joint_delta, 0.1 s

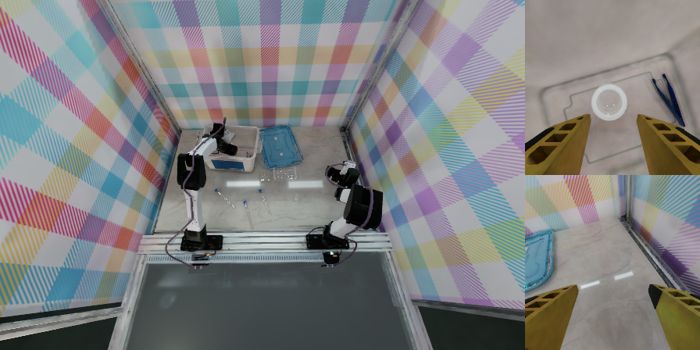R joints -22 88 23 39 -11 3, 366 -419 86, 88 -15 -45, -23 -96 -13, 93. L joints -9 128 103 -36 9 12, 534 204 67, 43 -22 -88, -40 -92 3, 56. Camera -173 -3 963, 51 1 -86, -1 -100 -2

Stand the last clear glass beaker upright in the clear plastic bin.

L457394536411469508501
